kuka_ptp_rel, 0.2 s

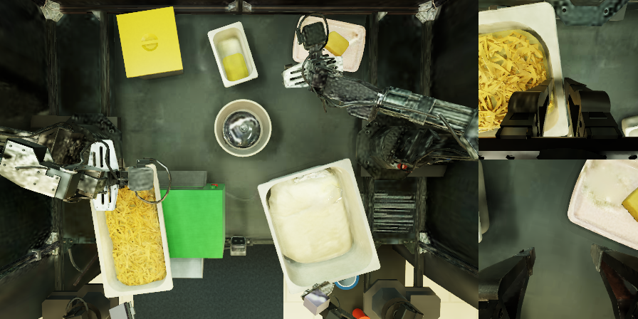R joints -26 -3 35 -32 42 71, 225 -172 120, 46 13 -88, 25 -97 -1, 63. L joints -19 -32 37 0 85 -20, -61 293 209, 1 0 -100, 100 1 1, 14. Camera 0 -1 871, -5 0 -100, 0 -100 0

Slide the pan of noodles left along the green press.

L: PTP_REL {A1 0.22, A2 0.04, A3 0.08, A4 -0.27, A5 -0.08, A6 0.48}
L: GRIP(0.0)
